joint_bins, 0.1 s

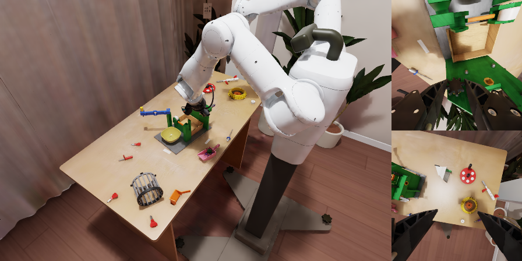R joints 61 -44 -72 -96 145 59 -19, 443 -322 292, 18 0 -98, 16 -99 3, 87. L joints -34 -98 82 -92 87 27 23, 422 -13 131, 2 -50 -87, 94 -29 18, 37. Camera -54 745 856, 41 -59 -69, -82 -57 0

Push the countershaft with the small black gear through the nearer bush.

128 128 128 128 128 128 128 253 127 127 128 128 128 126 129 145
